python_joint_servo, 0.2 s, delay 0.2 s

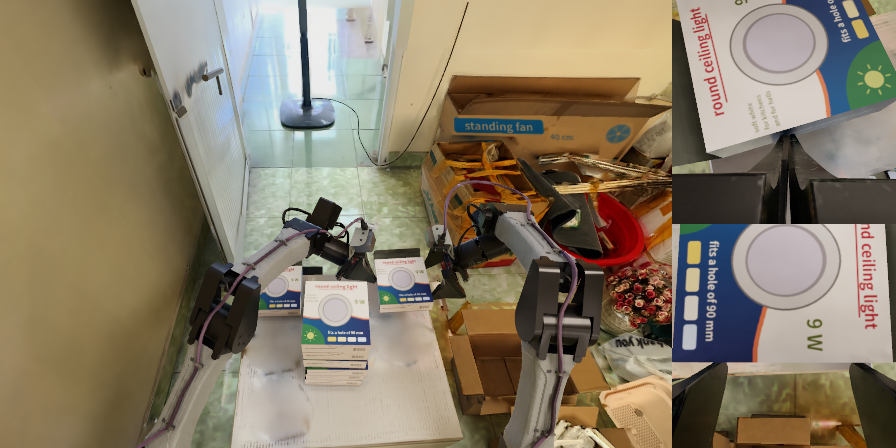R joints -5 126 104 -78 -52 -99, 403 -231 101, -4 80 -60, 100 1 -5, 86. L joints -30 146 125 -38 67 54, 415 -92 91, -28 -90 -33, -96 28 3, 0. Camera -60 16 835, 66 -2 -75, -1 -100 2
right.servo_j([-0.087, 2.199, 1.816, -1.360, -0.911, -1.730])
right.gripper.move(0.086)
left.servo_j([-0.518, 2.552, 2.190, -0.657, 1.173, 0.951])
left.gripper.move(0.000)

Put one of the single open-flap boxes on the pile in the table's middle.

right.servo_j([-0.047, 2.131, 2.074, -1.518, -0.922, -1.523])
right.gripper.move(0.087)
left.servo_j([-0.492, 2.435, 2.303, -0.665, 1.169, 0.776])
